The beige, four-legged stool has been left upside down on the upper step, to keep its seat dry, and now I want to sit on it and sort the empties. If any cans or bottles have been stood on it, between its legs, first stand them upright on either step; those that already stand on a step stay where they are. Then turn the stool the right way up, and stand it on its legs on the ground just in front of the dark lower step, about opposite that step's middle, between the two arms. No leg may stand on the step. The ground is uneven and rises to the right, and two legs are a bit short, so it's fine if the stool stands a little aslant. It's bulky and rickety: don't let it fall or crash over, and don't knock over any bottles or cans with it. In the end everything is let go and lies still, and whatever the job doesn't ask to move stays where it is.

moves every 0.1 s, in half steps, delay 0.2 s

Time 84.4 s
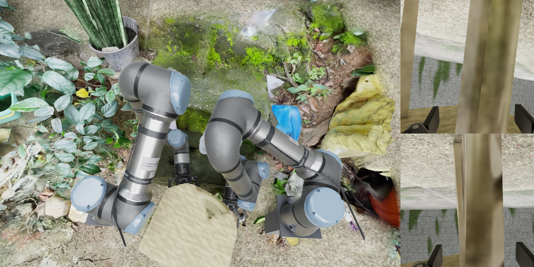C562 R536770274483526405598498482083 L487769303510520403597518514087

hold
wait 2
R501498506506500499500 L501498508504500501500
R500496512510500499500 L502498516510500500500
R503492530524502496500 L505492536523500503500
R503490548533502493500 L506490554533500503500
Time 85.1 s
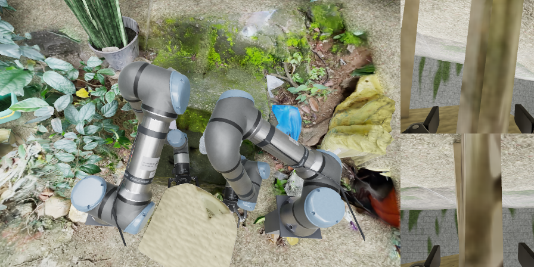C562 R537770275483527405598498482087 L487769303510521403597518514087

R511492571539510492500 L503486576545500505500
R516496591541516492500 L500486595552500506500
R523506600533524493500 L491488602550500507500
R528512603523530494500 L483492604543498506500
R525516587514530496500 L479496588531498503500
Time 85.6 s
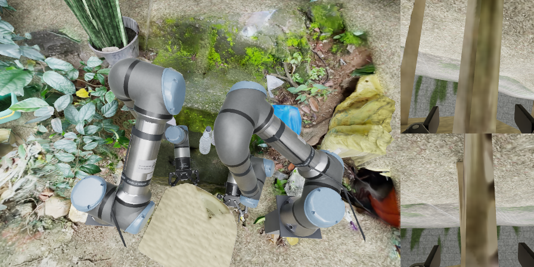C562 R538769284481544412597498478087 L488768313510540409597516517087

R523516571506528497500 L477500572521498503500
R515512546502520500500 L481502549512500502500
R510508529500512500500 L486502530506500501500
R506504513500506500500 L493502519
R503502508 L498500510
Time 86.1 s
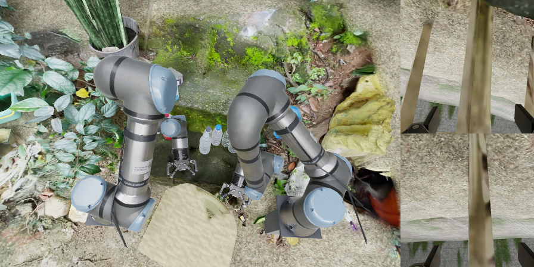C562 R541771295470549418594498465087 L485767324509552415597516520087

L499500506
hold
hold
hold
hold
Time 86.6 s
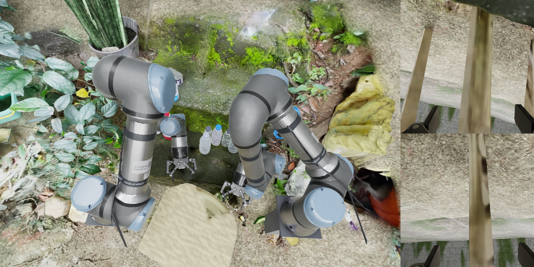C562 R542772296469549419593498463087 L484767325509553415597515520087

hold
hold
hold
hold
hold
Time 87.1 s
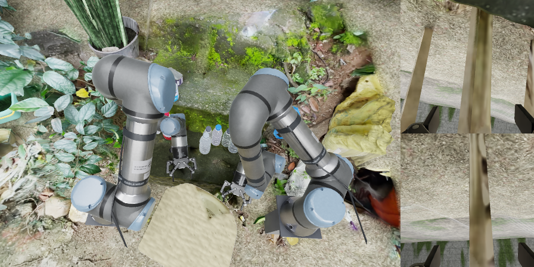C562 R542772296469549419593498463087 L484767325509553415597515520087

hold
hold
hold
hold
hold
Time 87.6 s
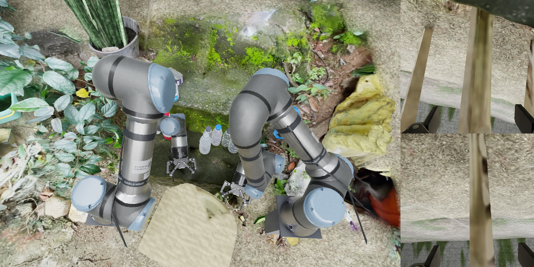C562 R542771296469549419593498464087 L484767325509552415597515520087

hold
hold
hold
hold
hold
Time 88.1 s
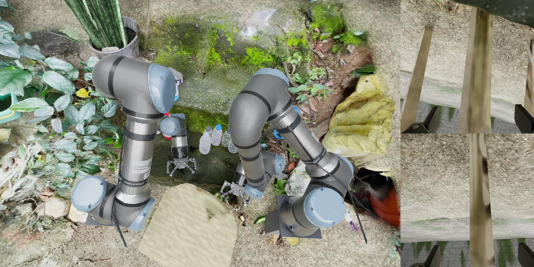C562 R542771296469549419593498464087 L484767325509552415597515520087

done
